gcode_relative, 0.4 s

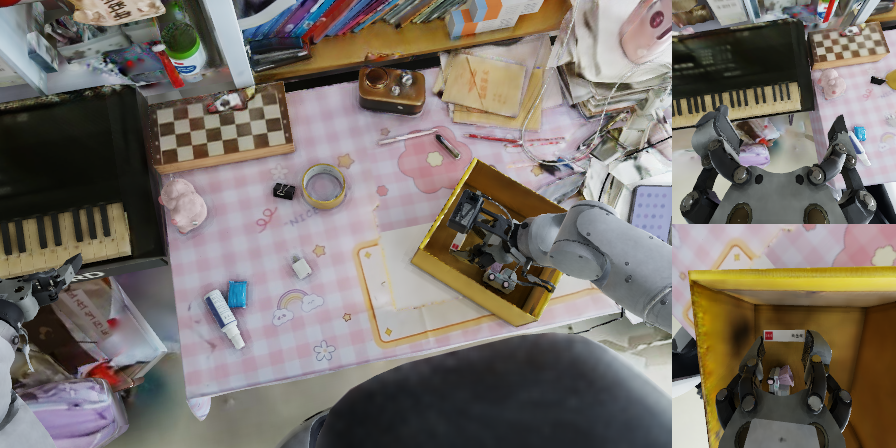R 390 -232 62, 30 49 -82, 75 -65 -11, 55. L 458 458 239, 80 -10 -59, -14 -99 -2, 121. Camera 191 51 1032, 28 -6 -96, -20 -98 0

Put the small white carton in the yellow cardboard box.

T1 G91 G1 X0.3 Y-0.1 Z-14.8 A0.0 B0.0 C0.0 S14.1
